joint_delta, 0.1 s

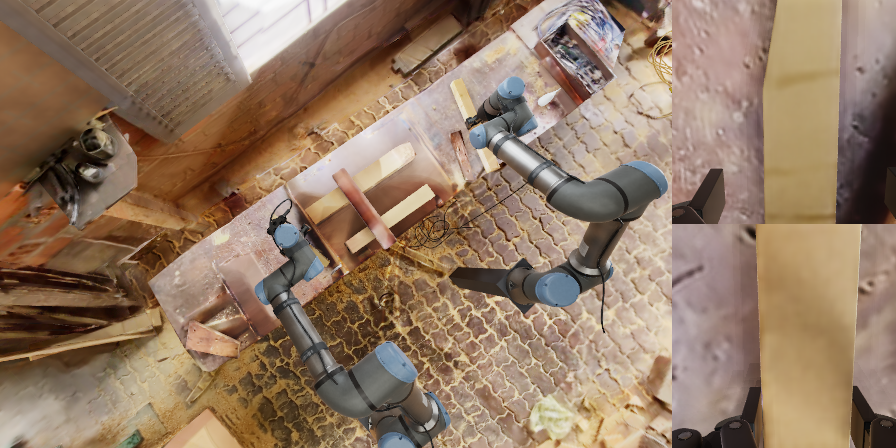R joints -107 -128 -86 -56 90 185, 619 -711 24, 0 0 -100, 38 92 0, 48. L joints -96 -136 -66 -67 90 -13, 751 177 51, 0 0 -100, 12 -99 0, 87. Camera 588 119 1370, 8 -8 -99, -67 -74 0

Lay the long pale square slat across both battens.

R500499503498500500459 L500500500500500500501
